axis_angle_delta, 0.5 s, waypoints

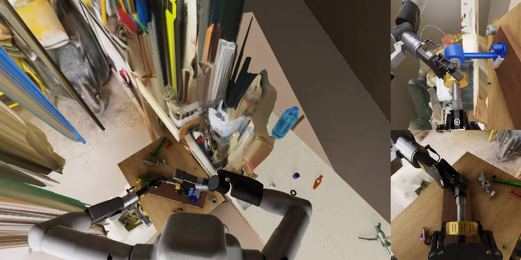R 322 97 97, 15 68 -72, 98 -22 0, 58. L 338 177 98, 59 -81 -1, -1 0 -100, 24. Camera 37 12 1202, 47 2 -88, 5 -100 1

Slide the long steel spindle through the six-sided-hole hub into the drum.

right position: 0.0 0.0 0.0; rotation: -0.13 -0.89 0.44 0.1; gripper: 1.7
left position: -0.5 -2.1 0.0; rotation: -0.59 0.53 -0.61 0.2; gripper: 0.0
